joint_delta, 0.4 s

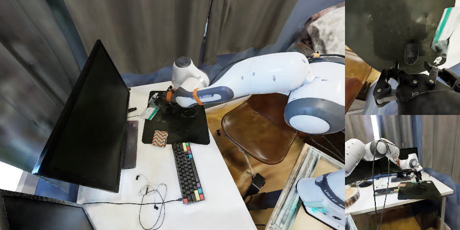R joints 17 52 -15 -74 2 137 78, 787 63 87, 19 -14 -97, 92 36 13, 83. Camera 378 518 746, 43 -43 -79, -71 -71 0

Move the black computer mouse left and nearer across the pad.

R493534504547504492500501
